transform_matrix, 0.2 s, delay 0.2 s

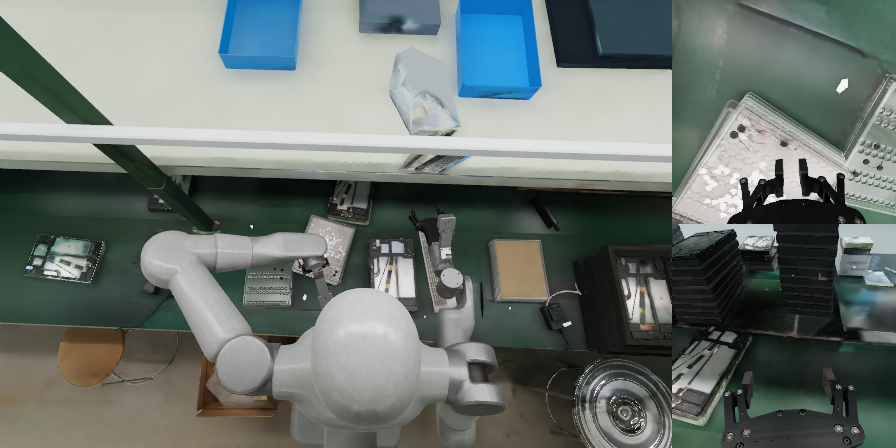R 459 -217 198, 95 15 -29, 16 -99 1, 71. L 284 127 79, 0 0 -100, -38 92 0, 16. Camera 61 46 1282, 30 2 -95, 4 -100 -1
right matrix: 0.286 0.156 0.946 0.459 0.056 -0.988 0.146 -0.217 0.957 0.011 -0.291 0.198; gripper: 0.071
left matrix: -0.924 -0.382 0.002 0.284 -0.382 0.924 -0.003 0.127 0.000 -0.003 -1.000 0.079; gripper: 0.016

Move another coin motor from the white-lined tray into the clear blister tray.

left matrix: -0.954 -0.299 0.004 0.287 -0.299 0.954 0.003 0.096 -0.005 0.001 -1.000 0.076
